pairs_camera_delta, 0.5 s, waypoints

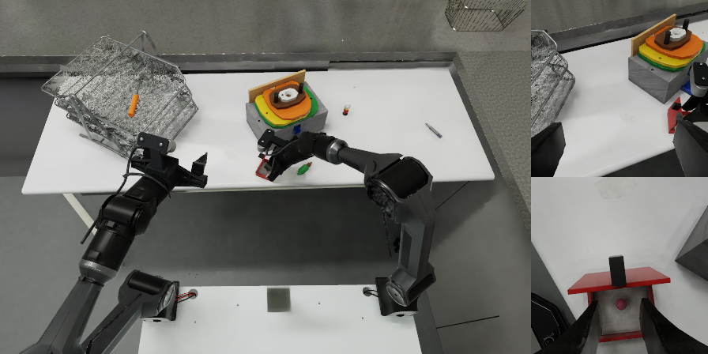R 16 -42 981, -47 18 86, 49 -76 43, 28. L -176 -48 712, 24 -52 82, 96 27 -11, 83. Camera 895, 1 -49 -87

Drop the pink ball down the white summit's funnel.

R: position x=-9 y=+14 z=+36 rotation rx=-0.2 ry=+0.1 rz=-0.1 grip=-1 | L: position x=+0 y=+0 z=+0 grip=+1
